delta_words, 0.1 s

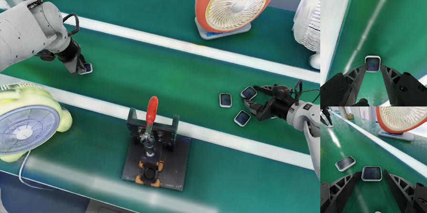R 299 813 386, -52 58 63, 77 0 63, 64. L -262 809 483, 20 98 6, -28 0 96, 36. Camera 823, 0 92 39, 100 0 0

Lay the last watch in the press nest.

R right 2 up 3 tipaway 0 open 1 L close 11
